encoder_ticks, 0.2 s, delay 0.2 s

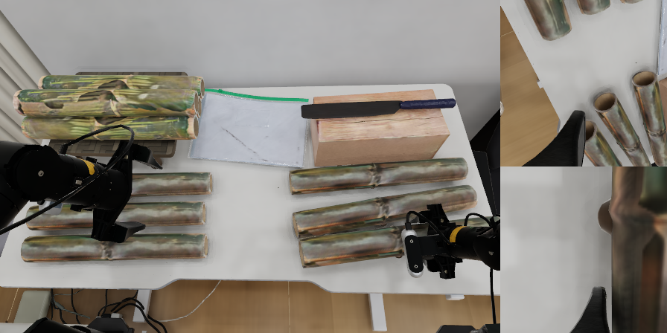R joints -17 114 -19 -45 -23 -72, 237 -316 86, 33 16 -93, 93 12 35, 69. L joints -17 62 -49 -9 59 -85, 225 212 337, 28 -27 -92, 91 -24 35, 92. Camera 0 1 855, 47 7 -88, 3 -100 -6
1854,3344,1834,1536,1781,1234,69,1857,2753,1493,1941,2718,1083,92

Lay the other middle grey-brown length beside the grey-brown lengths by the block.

1836,3476,1828,1657,1660,1077,45,1857,2759,1493,1945,2725,1085,92
